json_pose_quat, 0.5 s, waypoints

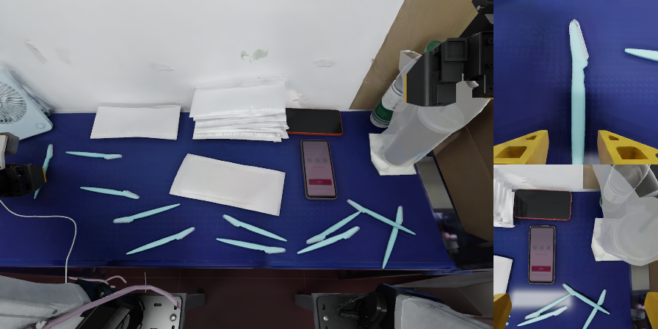R 283 -271 300, 47 1 -88, 2 -100 0, 94. L 283 514 31, 56 7 -83, 10 -100 -2, 32. Camera 52 -1 541, 45 1 -89, 0 -100 -1
{"right": {"position": [0.283, -0.271, 0.300], "rotation": [0.003, -0.970, -0.007, -0.241], "gripper": 0.094}, "left": {"position": [0.283, 0.514, 0.031], "rotation": [0.022, -0.955, -0.044, -0.294], "gripper": 0.032}}

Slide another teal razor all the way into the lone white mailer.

{"right": {"rotation": [0.003, -0.970, -0.007, -0.242]}, "left": {"position": [0.280, 0.512, 0.026], "rotation": [0.020, -0.956, -0.051, -0.287]}}
